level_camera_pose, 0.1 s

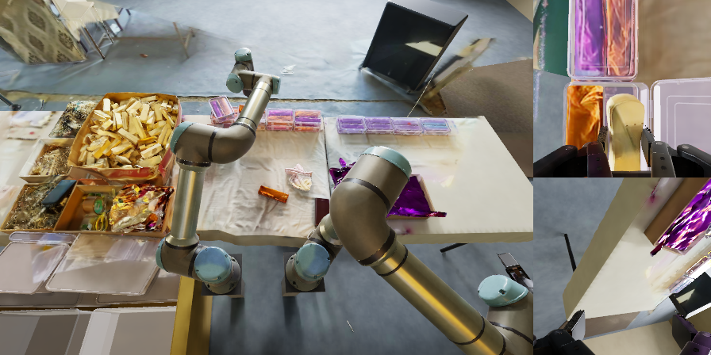R 742 737 129, 46 62 63, -52 -39 76, 87. L -61 906 974, 12 99 0, -2 0 -100, 38. Camera 1050, 1 86 51, 100 -1 0
R686684282546562563448461576087 L485726494512599500498500400038

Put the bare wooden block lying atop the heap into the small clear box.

L485729494512599499498500400000
